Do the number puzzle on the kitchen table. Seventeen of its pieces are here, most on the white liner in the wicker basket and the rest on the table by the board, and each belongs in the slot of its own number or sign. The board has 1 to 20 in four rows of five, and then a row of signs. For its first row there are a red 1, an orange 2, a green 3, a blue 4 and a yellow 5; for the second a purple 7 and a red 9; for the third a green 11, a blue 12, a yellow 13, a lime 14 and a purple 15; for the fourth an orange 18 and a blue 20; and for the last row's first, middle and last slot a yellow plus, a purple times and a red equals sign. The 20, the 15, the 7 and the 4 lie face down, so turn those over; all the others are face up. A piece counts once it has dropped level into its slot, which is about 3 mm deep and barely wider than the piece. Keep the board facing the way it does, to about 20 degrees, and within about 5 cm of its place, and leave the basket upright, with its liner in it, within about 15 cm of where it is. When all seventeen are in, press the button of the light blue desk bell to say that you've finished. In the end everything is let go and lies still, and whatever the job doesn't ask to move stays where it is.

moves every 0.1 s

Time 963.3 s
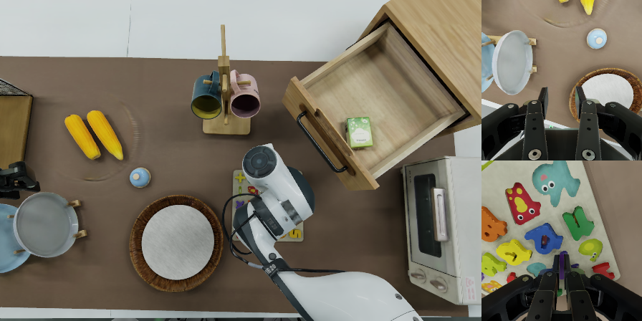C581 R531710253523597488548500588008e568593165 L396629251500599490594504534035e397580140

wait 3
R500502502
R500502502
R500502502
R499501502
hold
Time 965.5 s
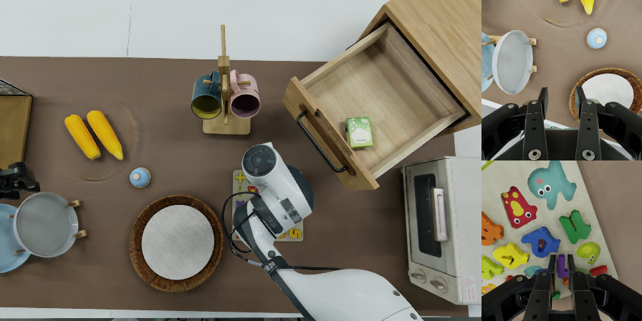C581 R531710254523597488548499588017e568593166 L396628250500600490594504534035e398580140

R501500498
R501500498
R501500498
hold
hold
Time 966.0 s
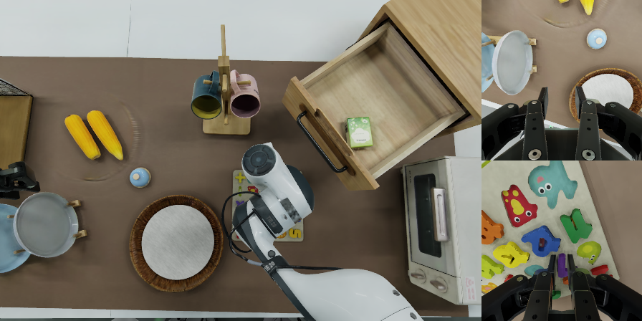C581 R531710253523597488548500588017e568593166 L396628251500600490594504534035e398580140

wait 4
R500497499
R499495499
R500492499501500502500
R500490499
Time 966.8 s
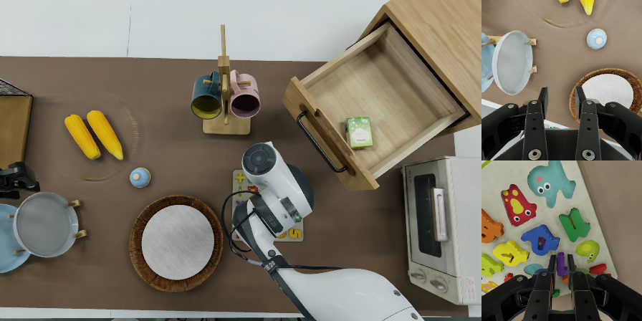C581 R531710254523597488548500588017e568593166 L396628251500600490594504534035e398580140

R502490497503500506500
R504490496504500508500
R506492494506500512500
R508494491507501514500
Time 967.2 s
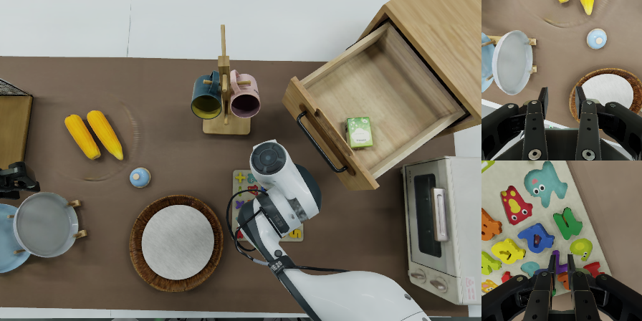C581 R532708256517598490548500588017e570592165 L396628251500600490594504534035e398580140

R509497488507501514483
R509498487507500514483
R507500486507500512485
R505501486506500510500
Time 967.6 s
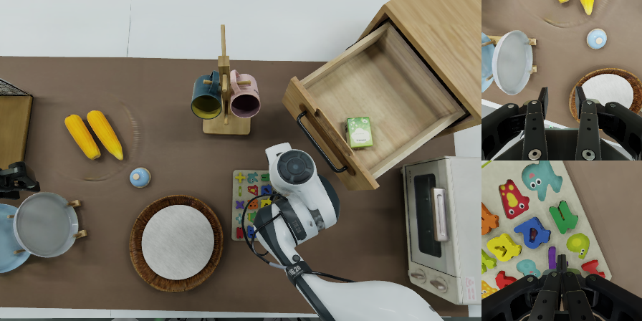C581 R534709255506600495548501588000e574588161 L396628251500600490594504534035e398580140

R504501487505500508500
R502501488504500506500
R502501490504500505500
R501501491503500504500
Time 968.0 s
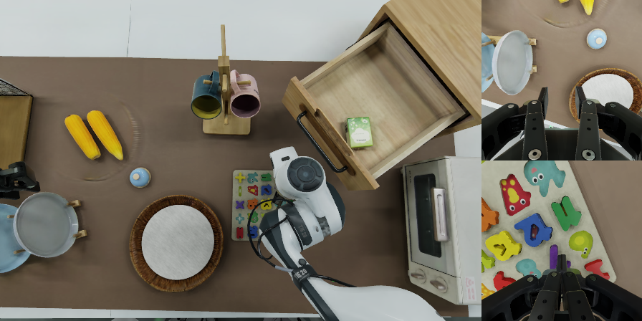C581 R535710254502600498548501588000e576587160 L396628251500600490594504534035e398580140

R501500491503500503500
R501501491502501503500
R501501491502501502500
R501502491502501502500
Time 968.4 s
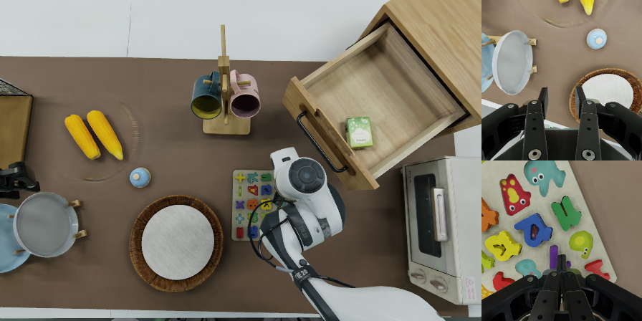C581 R535710254501600498548501588000e576587159 L396628251500600490594504534035e398580140

R501502491502500502500
R501502491502500502500
R501502491
R501502491
R501502491
R501502492
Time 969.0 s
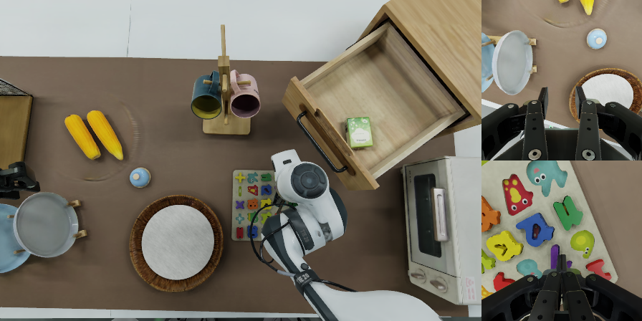C581 R534710254500600500548500588000e576586158 L396628251500600490594504534035e398580140

R501502493
R501502496
R501502499
R501502500
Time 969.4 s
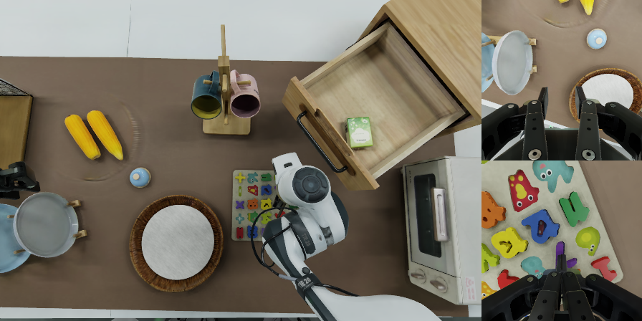C581 R534710252500600500548500588000e577585157 L396628251500600490594504534035e398580140

R501502501
R500502501
R500502501
R500502501
R500502501
R500502501
R500502501
R500502501
R500494501500500500540 L502508502500501500464
R501486501500500500540 L504516504500502500464
R501468501499500500538 L509534508501505500465
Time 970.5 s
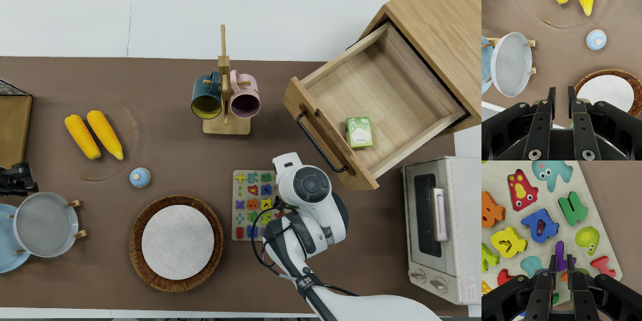C581 R535710252500600500548500588022e577585156 L396631252500600491594503533008e398580140

R500450500499500500525 L514549511501508499483
R498424496500500500512 L519567513502514499500
R497406492 L522578514502518498500
R497397484 L523582514503521498500
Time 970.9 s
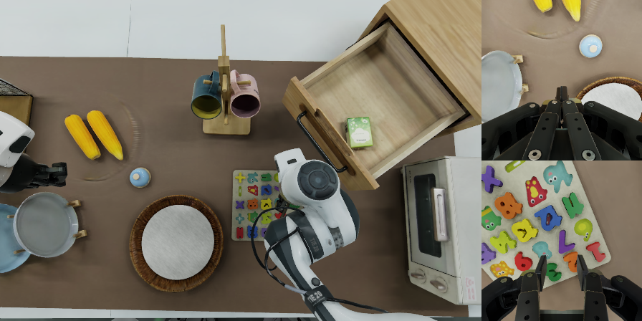C581 R535695251500600498547502588040e580582151 L401650257500600494598501520000e398580141

R498396477 L523581513503522498500
R503399473501507500500 L522574512503521499500
R507402472501512500500 L520568511503520499500
R521407482501523499500 L518559511503517500500
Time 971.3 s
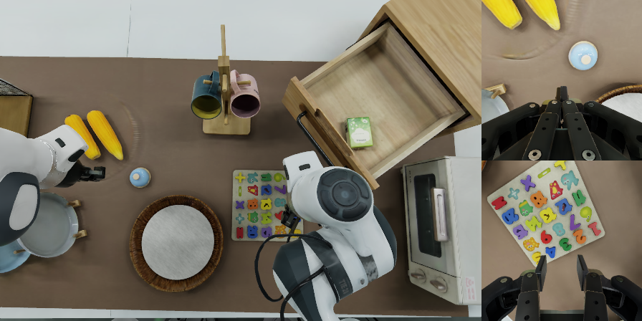C581 R535668243500600498552502585040e586578138 L407674261501600497600499499000e398581145

R534411492501532499500 L517553510503515500500
R550421508501540499500 L514545510502512501500
R561431519502545499500 L512539509502510501500
R565441526501546498500 L510532508501508501500
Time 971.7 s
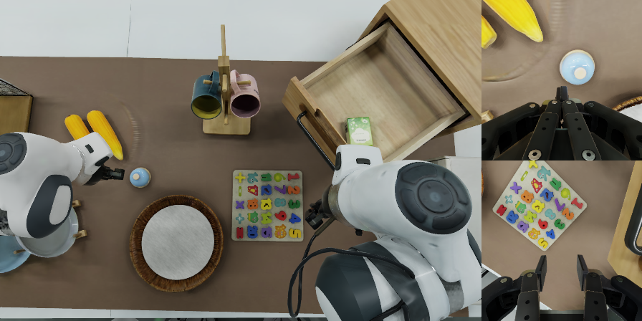C581 R549647244499600498580502560040e590576132 L412688263502600499599498488000e399583150

R563446527501546498500 L508527507501506502500
R558451526501542497500 L506519506500504502500
R553453526501538497500 L505514505500503502500
R547458525500532496500 L503507504500503502500
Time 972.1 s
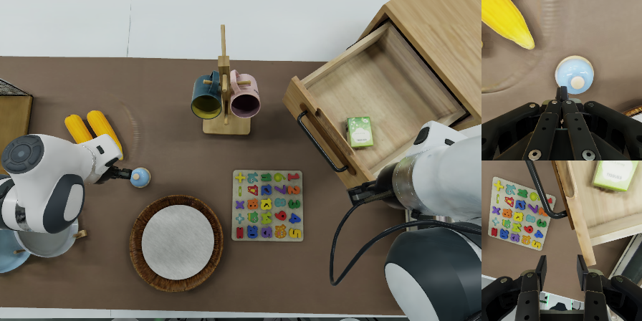C581 R567636249497600498597503525040e592577134 L413694265503600499599497485000e399584154

R544461524500528496500 L501504503500503503500
R540466523500523496500 L501501502500502503500
R536468521500519496500 L501500502500502503500
R530471517500515496500 L501500502
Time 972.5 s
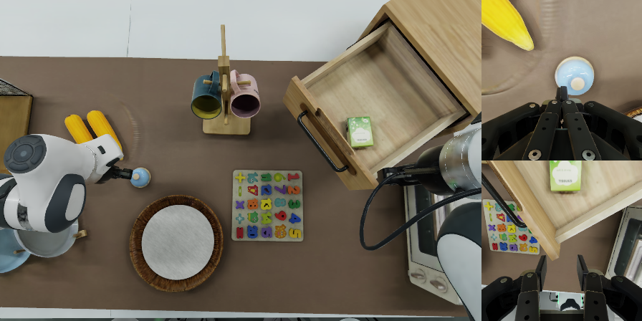C581 R578629254497600498600503504040e592577138 L413695265502600499599498484000e399584154

R525473515501512496500 L501500502
R519477511501509496500 L501500502
R515480509501507497500 L501500502
R511483506501505497500 L500500502
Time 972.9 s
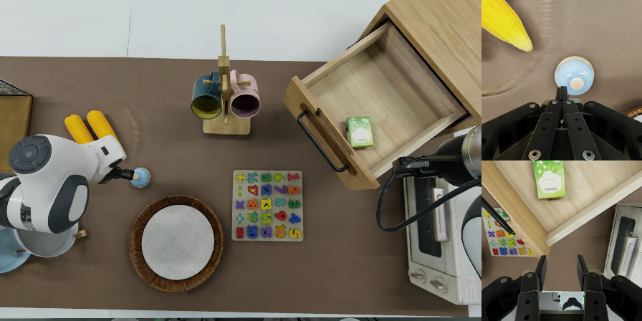C581 R582626257497600498600502499040e592578141 L414695265501600500598499482000e399584154

R509485504500505497500 L499500502
R507486503500504497500 L499500502
R506486502501504497500 L499500502
R506486502501504497500
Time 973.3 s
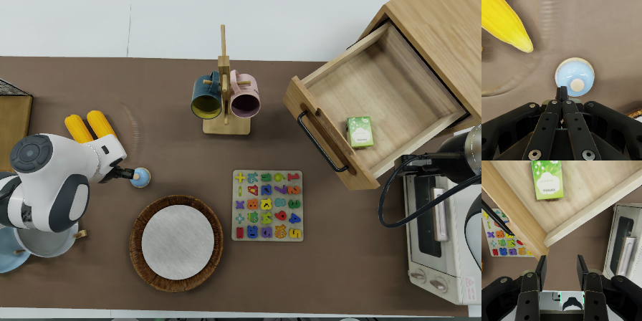C581 R583625257498600498600502498040e592578142 L414695265500600500598500482000e399584155

R506486502501504497500
R506488502501503497500
R504493502501502497500
R502497501
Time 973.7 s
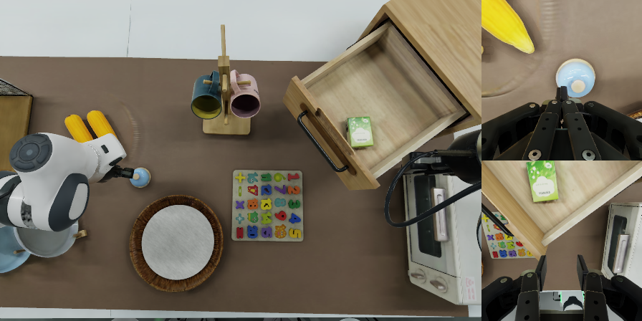C581 R584622258500600499600500495040e592578142 L414695266500600500598500483000e399584155

hold
hold
hold
hold
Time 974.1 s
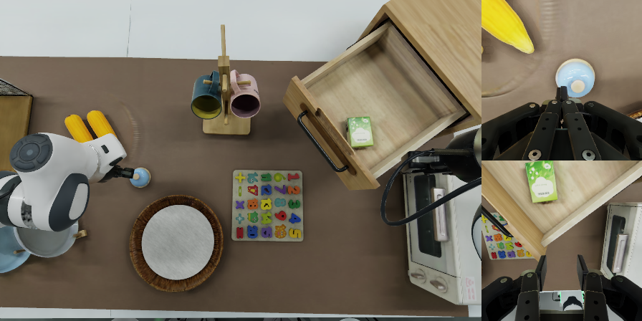C581 R584622258501600499600499495040e592578143 L414695266500600500598500483000e399584155

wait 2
L507502497
L515505495
L518511494
L519517493
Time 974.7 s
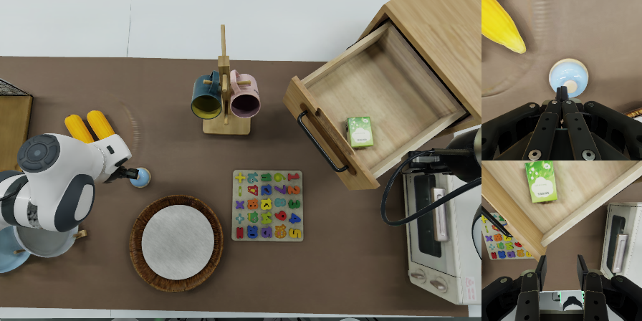C581 R584622258501600499600499495040e592578143 L417696265500600499598500483000e400584155

L513519494
L507518497
L503516499
L501514500
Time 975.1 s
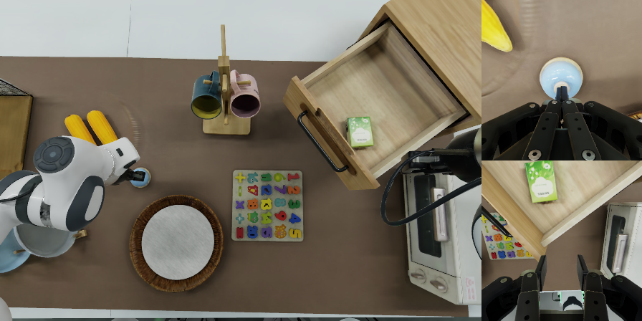C581 R584622258501600499600499495040e592578143 L419700263500600497598500483000e400585157

L501512500
L501511500
L501510500
L501509500
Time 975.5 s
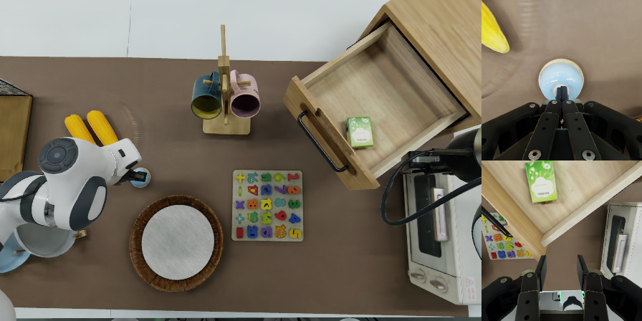C581 R584622258501600499600499495040e592578143 L419703263500600497598500483000e400586158

L501507500
L501506500
L501505500
L501505500
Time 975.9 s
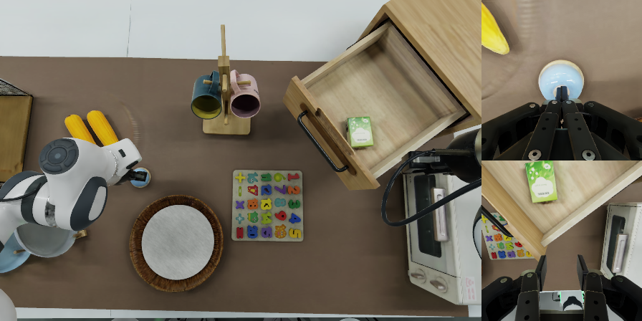C581 R584622258501600499600499495040e592578143 L419703264500600498598500483000e400586158

L501505499
L500505498
L500505497
L500505497
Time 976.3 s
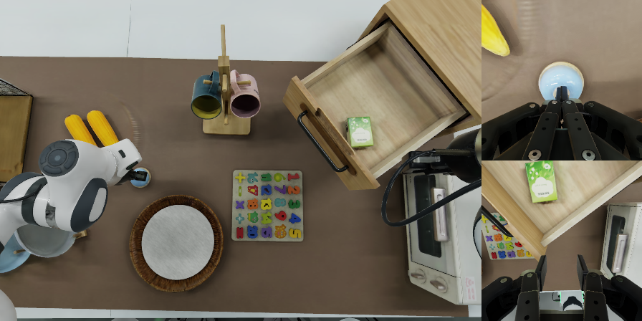C581 R584622258501600499600499495040e592578143 L419703264500600500598500483000e400585158

L500505497
L500505497
L500505497
L500505497
L500505497
L500505497
L500505497
L500496497
L500488497
L500472494
L500457491
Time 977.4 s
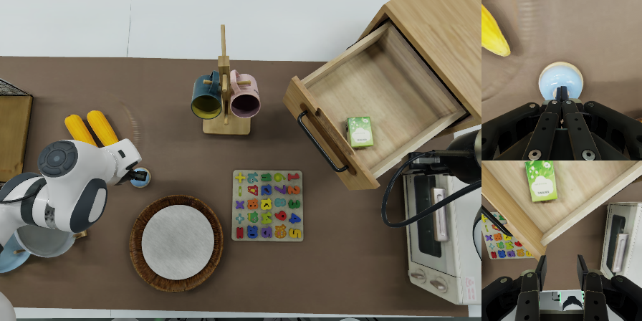C581 R584622257501600499600499495040e592578142 L420701264500600500598500483000e400585157

L499448486
L498446482
L499452481499500498540
L500460481499500498540
